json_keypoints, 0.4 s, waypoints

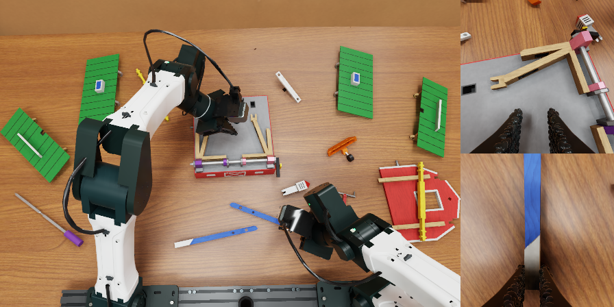R 147 -149 15, 14 20 -97, 93 -37 6, 12. L 399 18 87, -13 -69 -72, -98 19 -1, 23. Camera 67 33 789, 35 0 -94, -2 -100 0
{"right": {"points": [130.0, -172.3, 131.1, 132.0, -142.8, 13.8, 161.2, -154.5, 15.5]}, "left": {"points": [414.6, 100.7, 172.7, 377.7, 22.6, 86.7, 420.4, 14.3, 86.9]}}

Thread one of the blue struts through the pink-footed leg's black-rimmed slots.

{"right": {"points": [131.4, -173.0, 149.3, 138.1, -144.0, 32.6, 156.7, -151.5, 33.6]}, "left": {"points": [417.0, 114.2, 185.3, 384.2, 35.1, 98.4, 427.6, 27.8, 99.9]}}
